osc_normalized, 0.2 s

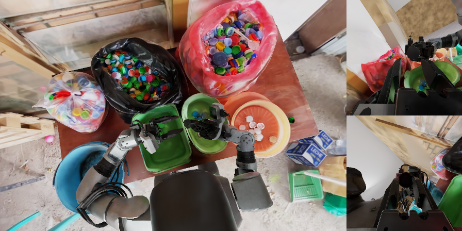R 199 -50 242, 38 81 45, 45 26 -85, 24. L 208 -17 239, 2 -99 12, -87 -7 -48, 39. Camera 160 7 724, 16 -4 -99, -25 -97 0

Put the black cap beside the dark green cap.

[-0.064, -0.245, -0.134, -0.152, 0.128, -0.211, 0.60, 0.122, 0.125, -0.064, 0.121, 0.197, 0.196, 0.01]
